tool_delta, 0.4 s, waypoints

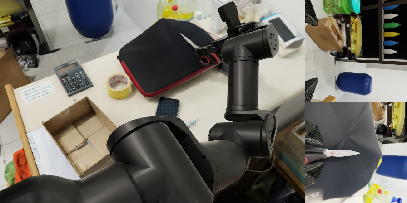R 187 620 742, -44 65 61, 81 1 58, 35. L -682 628 392, -35 27 90, 93 0 37, 95. Camera 723, 0 79 62, 100 0 0

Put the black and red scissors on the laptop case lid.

R542512536494502501465
